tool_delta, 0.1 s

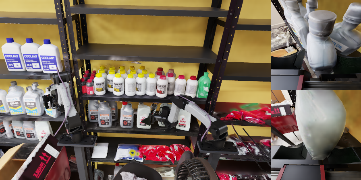R 89 912 1223, -94 6 34, 34 3 94, 60. L -619 739 1189, -78 9 61, 62 1 79, 87. Camera 986, 1 47 88, 100 -2 0

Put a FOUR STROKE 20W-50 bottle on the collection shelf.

R502501500500501499461 L498502499499500500501
